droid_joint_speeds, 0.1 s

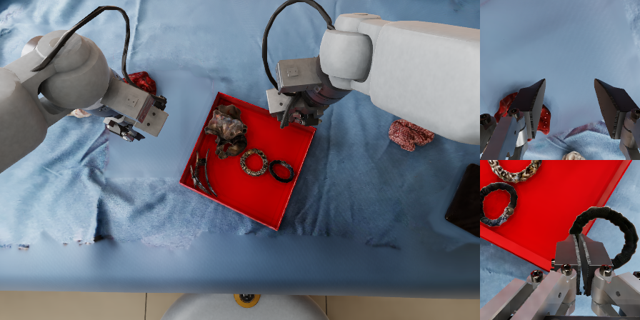R joints 37 76 -119 69 64 -9 -39, 530 -95 82, -2 19 -98, 99 14 0, 5. L joints -15 -48 69 -82 -2 12 65, 508 206 101, 1 -9 -100, -91 41 -5, 48. Camera 293 -7 856, 19 2 -98, 1 -100 -2

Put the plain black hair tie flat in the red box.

[-0.02, 0.20, 0.12, 0.02, -0.17, 0.03, -0.03, 1.00, -0.01, 0.08, -0.03, 0.26, -0.06, -0.11, 0.05, 0.46]
